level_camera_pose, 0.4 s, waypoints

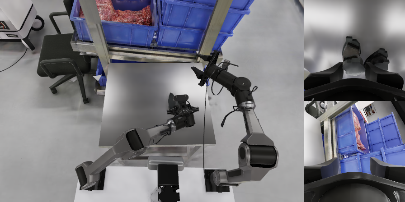R 214 633 531, -63 22 74, 24 -86 45, 56. L 180 905 437, 4 79 62, -99 11 -7, 38. Camera 948, 2 88 47, 100 -2 0
R553658383437522574524414545056 L545726359504579562401511493038

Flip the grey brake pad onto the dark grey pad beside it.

L547723362500569572400500500000
